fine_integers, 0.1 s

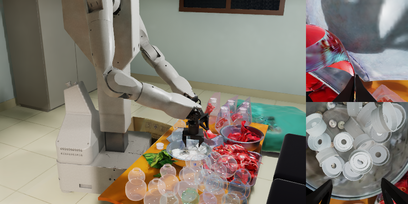R 481 -215 122, -2 20 -98, 100 6 -1, 66. L 558 97 82, 50 -16 -85, -46 78 -42, 2. Base. Camera 526 -1786 935, -15 93 -34, 99 16 0
48134,-21547,12182,-20367,-21709,-1985,6600,55753,9692,8200,-8054,25268,-4427,182,0,0,0

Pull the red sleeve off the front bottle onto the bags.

48172,-21537,12207,-20367,-21709,-1985,6553,56145,9730,7334,-8037,25228,-4460,0,-6,-7,3
